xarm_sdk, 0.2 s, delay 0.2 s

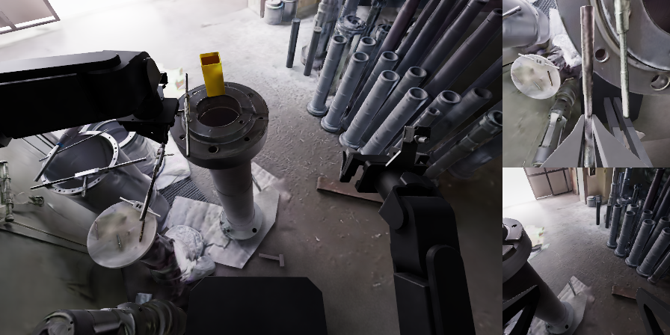R 481 -220 400, 93 2 -37, 0 -100 -4, 99. L 521 222 386, -2 2 -100, -2 -100 -2, 8. Base. Camera 217 23 784, 50 0 -86, 1 -100 0
right.set_servo_cartesian([480.9, -220.2, 400.2, -173.5, -68.0, -5.9])
right.set_gripper_position(844)
left.set_servo_cartesian([521.1, 221.9, 386.0, -178.7, 1.3, -1.3])
left.set_gripper_position(64)
base.move(0.0, 0.0, 0.0)

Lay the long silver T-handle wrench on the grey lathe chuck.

right.set_servo_cartesian([482.2, -196.9, 391.0, -174.4, -60.8, -1.4])
right.set_gripper_position(674)
left.set_servo_cartesian([533.4, 165.8, 389.7, -179.2, 1.8, 4.8])
left.set_gripper_position(0)
